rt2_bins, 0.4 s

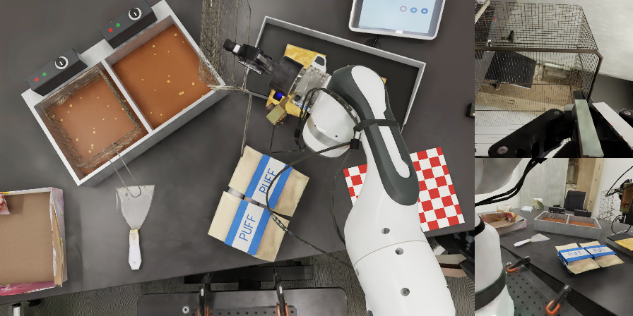R 789 50 357, 50 87 1, -19 9 98, 5. Camera 451 -1 1072, 13 5 -99, 1 -100 -5

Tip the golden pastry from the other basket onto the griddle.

0 125 165 131 86 123 140 255
